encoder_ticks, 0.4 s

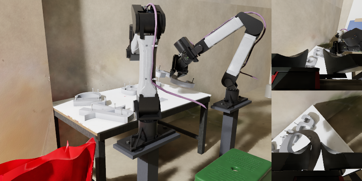R joints 21 71 34 -4 35 47, 327 -244 98, 79 -31 -53, -52 -80 -30, 36. L joints -34 90 47 55 24 0, 352 -31 277, 51 -83 21, -84 -54 -10, 58. Camera -538 835 378, 71 -65 -26, -67 -74 0
2292,2852,2431,2007,2446,2587,36,1662,3067,2587,2678,2320,2050,58

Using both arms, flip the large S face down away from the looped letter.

2302,2908,2407,2044,2521,2552,0,1668,3053,2586,2671,2321,2050,58
